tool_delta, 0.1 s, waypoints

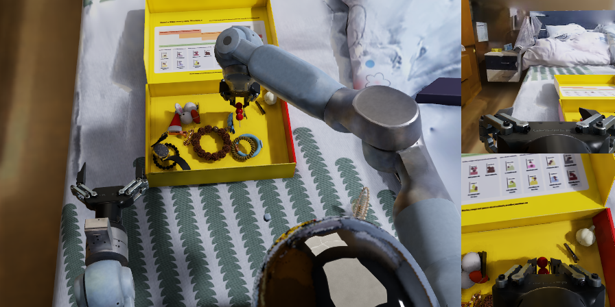R 23 1182 767, 2 98 20, 100 -1 -4, 21. L -245 1044 542, -10 24 97, 99 1 10, 103. Camera 1223, 0 88 47, 100 0 0

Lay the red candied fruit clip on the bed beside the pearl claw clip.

R504496464501501500493
